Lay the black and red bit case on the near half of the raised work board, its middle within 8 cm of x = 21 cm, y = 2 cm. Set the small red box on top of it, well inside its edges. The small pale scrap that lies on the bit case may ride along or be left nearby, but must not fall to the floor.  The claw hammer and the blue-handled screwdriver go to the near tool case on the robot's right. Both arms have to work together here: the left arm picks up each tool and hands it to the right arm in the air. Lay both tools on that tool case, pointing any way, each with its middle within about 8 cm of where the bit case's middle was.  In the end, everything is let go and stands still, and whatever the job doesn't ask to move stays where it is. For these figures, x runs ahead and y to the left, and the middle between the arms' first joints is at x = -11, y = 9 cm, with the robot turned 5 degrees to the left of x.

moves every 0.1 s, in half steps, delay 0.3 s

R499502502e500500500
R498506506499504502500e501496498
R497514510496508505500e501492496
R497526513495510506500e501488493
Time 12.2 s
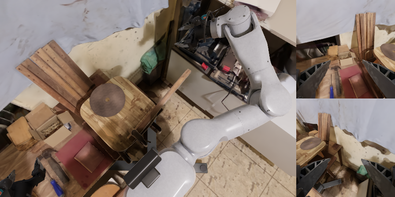C571 R533663383420555522527500596082e608645297 L391667245460559570587501550083e447651132

R499534520495514506500e501484493
R502542525492520506500e499478492
R510550529488526508500e501474490
R521560534486530507500e498472490
R533568538485536506500e496468492
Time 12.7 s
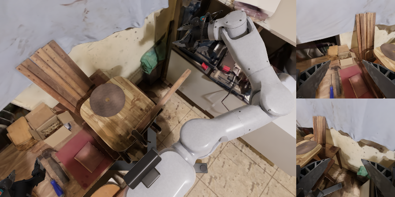C571 R532668389419550530538506592082e608642296 L391667245460559570587501550083e447651132

R547576540481544505500e495464491
R567586538477550502500e492462491
R588594535478556498500e491460492
R607600525478560495500e487458494
R624604510475562492500e484458497
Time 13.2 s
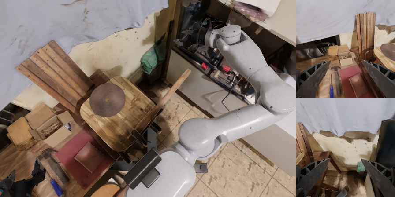C571 R542683400431550552568522570082e607634294 L391667245460559570587501550083e447651132

R643606495473564488500e483460499
R653600477474564484500e482462500
R657592459473564482500e479462503
R655578443474560481500e478464505
R647566430476556479500e481468505
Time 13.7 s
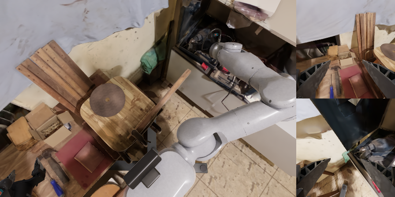C571 R571706404467564570594526521082e604626293 L391667245460559570587501550083e447651132

R635552423477552481500e481472505
R613538425479544482500e482476506
R591524433483534483500e485480506
R565514448489524488500e489486504
R538508467492514494500e493492502
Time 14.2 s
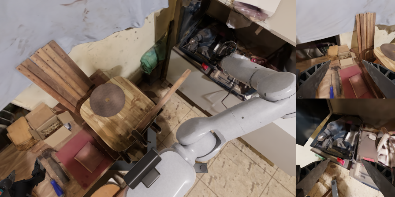C571 R609723389514579559593509465082e599618294 L391667245460559570587501550083e447651132

R514504486497506497500e497496500
R504502495
hold
hold
hold
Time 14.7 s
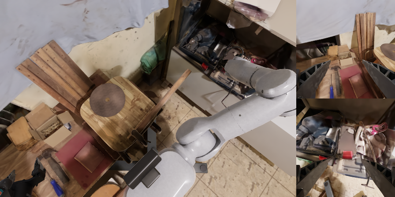C571 R620726380529582550587500451082e597616295 L391667245460559570587501550083e447651132

hold
R506522508 L494522498498498499475
R511544515 L488544493497496497475
R513560522 L483578489494492495487
R513564524 L477600484492490494500e513470497
R515560528 L479618482489490491500e504466501
R515558528 L478628476488488490500
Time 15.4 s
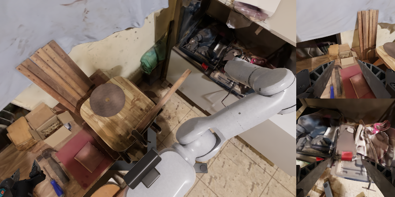C571 R623732383529582550587500450082e598621299 L388674244457560568585501553058e448650132

R512550526 L478626479489488491500
R510544522 L477626481491488489500
R505526512 L477626481491488489500
R500510503 L476626479491488489500
R500502500500500500460 L479614482492490491500
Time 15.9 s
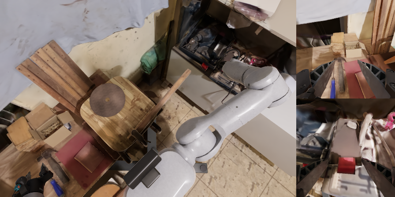C571 R626744389529582550587500450082e599631306 L381701240454567559580501560058e446646133

R500502500500500500460 L482604485492492494500
R500502500500500500460 L486578488494494495500
R500502500500500500460 L492556491495496493500
R483500489500504500460 L495526496
R468500476500510500490 L500510497
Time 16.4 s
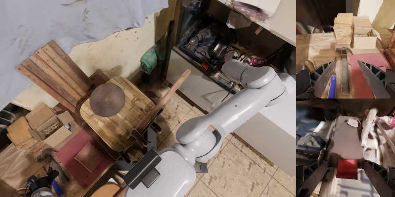C571 R627746390529582550587500450073e599633307 L375730235454573550573500568058e435648139

R458498472499510502490
R457498474499508502490
R472498487
R488500498
R506500515502498501514
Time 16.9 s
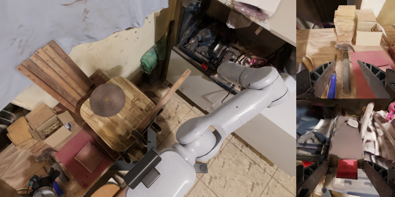C571 R621746385533582547583499444073e599632306 L374733235454574549573500568058e433649140

R514500527502498501509
R525500539500500500507
R528500547
R525500547
R523502541
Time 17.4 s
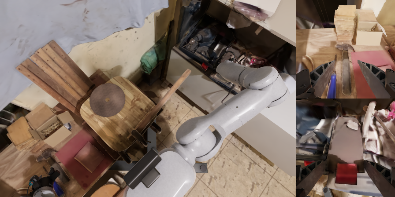C571 R623746388532582547583499444080e599633307 L374733235454575549573500569058e433649140

R511502525
R502500510
R497500503502500501460
R497500503500500500460
R499500502500500500460
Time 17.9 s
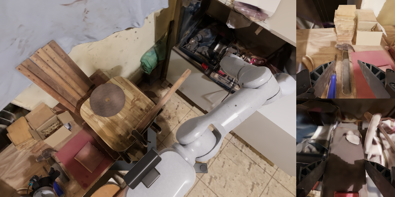C571 R628746396533582547583499444080e598638310 L374733235454575549573500569058e433649140

R499500502500500500460
R499500502500500500460
hold
hold
hold
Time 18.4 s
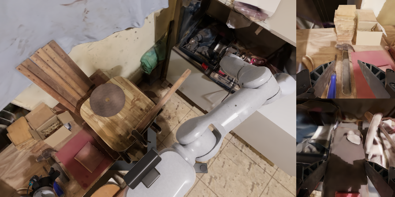C571 R628746396533582547583500444074e599636309 L374733235454575549573500569058e431650142

hold
R489480491 L492518509500500500493
R480460483 L483536517500500500493
R476436479503496500490 L475560526
R474422478503492500490 L469572531
R458412472503478500490 L471572531
R445404469504464498490 L474564528
R437396463504456498490 L478554526
R434390460503452500490 L481548523
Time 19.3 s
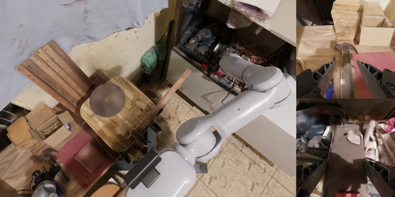C571 R619736390528583548586500449074e599627303 L368745240454574549572499569052e424654148

R431388461504450498490 L485540521
R430390462504450498490 L486536520
R421396460504448498490 L493520512
R417400462504444498490 L499508504
R410410461504442498490 L502500501500500500460
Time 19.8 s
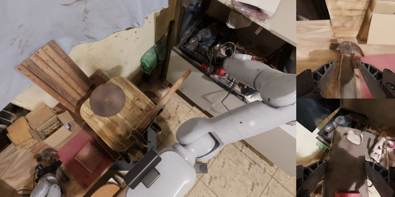C571 R597710378501583556600501497074e594606284 L362759246454574549573500569052e416661157

R409416465504444498490 L502500501500500500460
R405426464503444500490 L502500501500500500462
R402432465503442500490 L500500500500500500467
R400440463503440500490 L500500500500500500467
R397446463504440501490 L500500500500500500467
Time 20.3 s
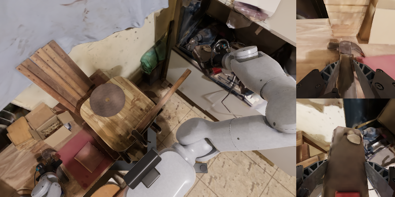C571 R575691368474583550589501545074e588598270 L362759247454575549573500569034e415662159

R399454459504442501490
R398460453503440500490
R397468445503440500490
R396476441502440501490
R396486431500438500490
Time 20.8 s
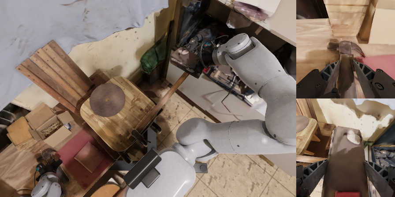C571 R545678355449582527547500588074e586596268 L362759247454575549573500569034e415662159

R396494425500438500490
R395502420499440502490
R396508415499440502490
R397512411500438500490
R398512409500438500490
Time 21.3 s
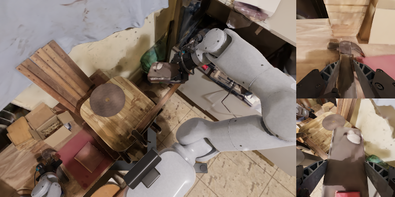C571 R519675338443582497493499600074e584596274 L362759247454575549573500569034e415662159

R400514408497438500490
R403514408497438500490
R412524415497446500490
R418532423498454499490
R442554441497472497490
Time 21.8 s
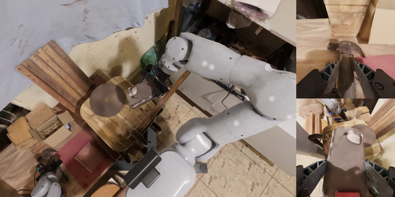C571 R496677317451582470446499584074e579595287 L362759247454575549573500569034e415662159

R462574458497486497490
R482572469497494497490
R489558475
R496546486
R499538492
